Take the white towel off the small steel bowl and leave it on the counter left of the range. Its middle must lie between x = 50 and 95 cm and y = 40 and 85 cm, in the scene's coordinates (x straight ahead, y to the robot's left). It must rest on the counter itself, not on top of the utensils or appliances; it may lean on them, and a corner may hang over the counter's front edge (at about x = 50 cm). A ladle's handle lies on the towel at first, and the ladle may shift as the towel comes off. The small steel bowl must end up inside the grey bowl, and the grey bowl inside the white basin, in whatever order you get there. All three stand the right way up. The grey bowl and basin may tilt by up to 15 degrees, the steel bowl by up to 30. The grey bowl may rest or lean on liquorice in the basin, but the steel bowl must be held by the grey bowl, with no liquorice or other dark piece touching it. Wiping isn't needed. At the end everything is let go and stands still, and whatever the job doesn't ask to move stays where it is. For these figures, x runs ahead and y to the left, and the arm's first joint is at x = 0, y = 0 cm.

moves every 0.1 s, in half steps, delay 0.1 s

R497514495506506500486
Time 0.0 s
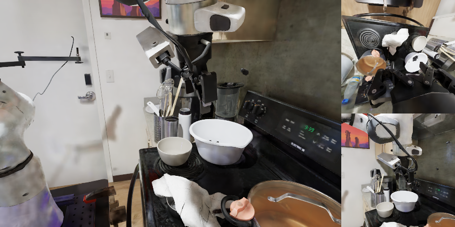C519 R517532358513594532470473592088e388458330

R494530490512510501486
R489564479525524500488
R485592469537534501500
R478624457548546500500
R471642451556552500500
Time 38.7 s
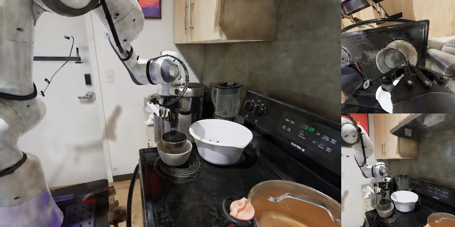C519 R503593436503599485489516598003e442468361

R504574524507500504497
R502562525508500502497
R502554525508500502497e529526516
R503550521508500502497
R501538519508500502514
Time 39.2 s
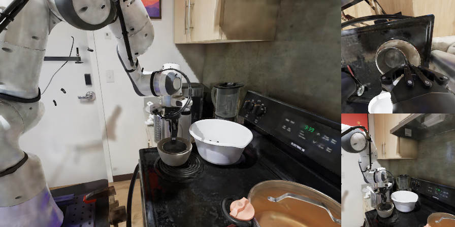C519 R503604437502599485489515598003e449472363

R502528517506500502510
R502522515506500502509
R502518515506500502500
R500518515506500502500
R498518514506500502500
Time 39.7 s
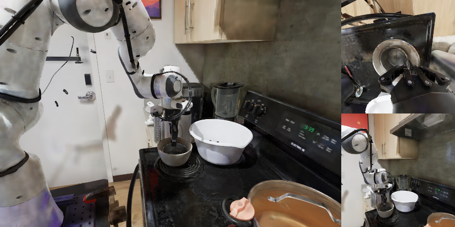C519 R504606438502599485489515598013e450473364

R498518514506500502500
R498518514506500502500
R498518514506500502500
R498518514506500502500
R499518512
R498514508
R498508506
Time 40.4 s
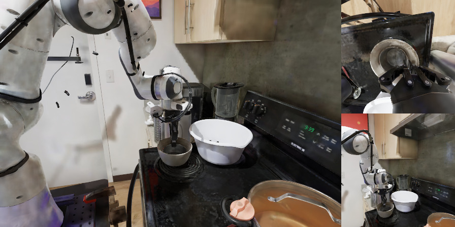C519 R503608439502599487489513599013e451474364

R501502502
hold
hold
R502484501
R502470501
R500436500
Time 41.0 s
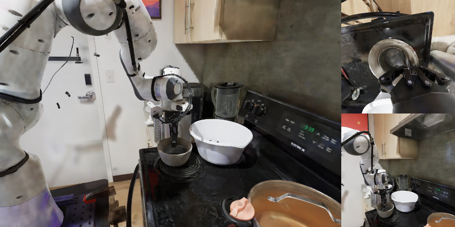C519 R504608439502599488489512599013e451474364

R497406497
R488394507499500504520
R484394514499498504520
R480432528498498506517
R476470537498496506507
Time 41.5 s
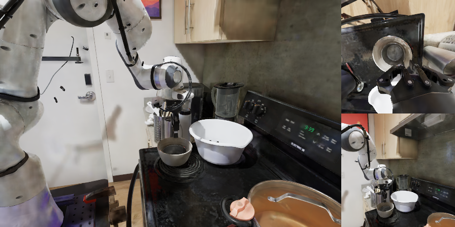C519 R506595443504599489491511599029e447471363

R476514527498498508500
R479542517498500508500
R486556505498500508500
R497560497498500506500
R501554498
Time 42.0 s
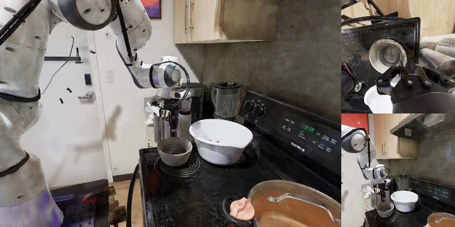C519 R502598447502599488489512599032e448472365

R502546501e517518515
R501532504e511512515
R499522504
R498508506500500500467
R498502506500500500467
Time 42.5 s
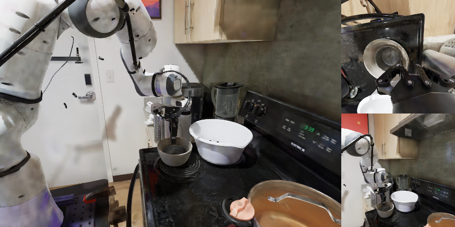C519 R503606446501599488489512599029e451476367

R501500504500500500470
R499500504500500500481
R499500502500500500491
R499500502500500500493
R499500502500500500493
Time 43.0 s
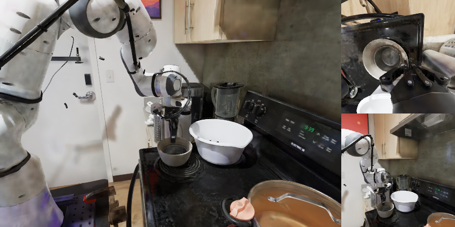C519 R503606446501599488489512599006e451475368

R499500502500500500493
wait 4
R492484500
R486470498
R478444496
R470418494
R471376491
R478340482
R494318476
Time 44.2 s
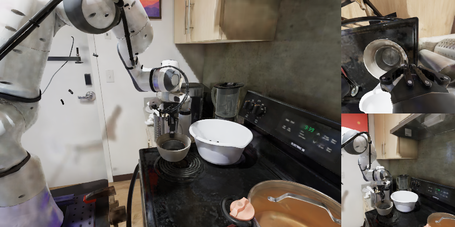C519 R501599449501599489490511599006e448473367

R508310475
R518334480
R522360485
R519398490498496506493
R512426493500496508493
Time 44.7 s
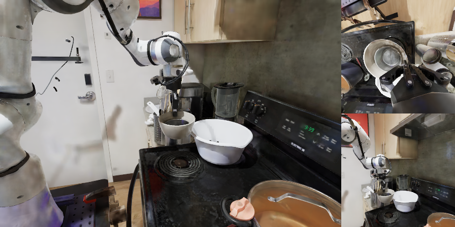C519 R506570448504599488491512599006e437466364

R502450492500496508493
R494466490500496508493
R490474491500496508493
R487478493500496508493
R487478493500498508493
